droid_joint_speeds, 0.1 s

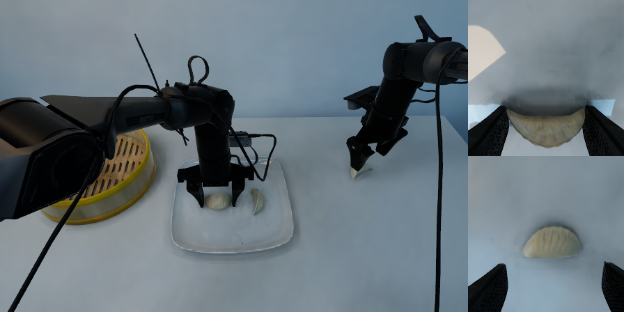R joints -1 124 -95 -1 65 -31, 431 -301 55, 0 0 -100, 51 -86 0, 74. L joints -35 132 -103 -6 67 -32, 353 25 19, -8 0 -100, -1 -100 0, 58. Camera -27 -13 513, 72 0 -70, -1 -100 -2

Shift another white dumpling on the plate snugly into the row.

[0.00, 0.00, 0.00, 0.00, 0.00, 0.00, 0.25, 0.01, -0.15, 0.11, -0.06, -0.08, -0.51, 0.47]
